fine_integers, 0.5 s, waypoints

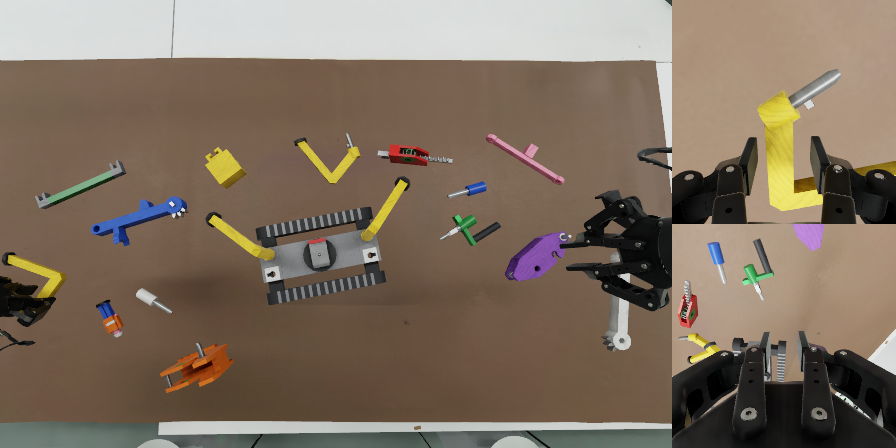R 472 -337 266, -3 33 -94, -97 -22 -5, 29. L 399 611 22, -2 5 -100, 56 83 3, 43. Camera 462 0 748, 11 0 -99, 0 -100 0
47178,-33703,26572,-22586,17813,3306,2907,39880,61100,2245,-9064,-29767,-689,4331

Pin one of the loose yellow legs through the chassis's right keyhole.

47151,-33702,26602,-22597,17803,3289,2898,39488,61028,2146,-8920,-29802,-764,4309
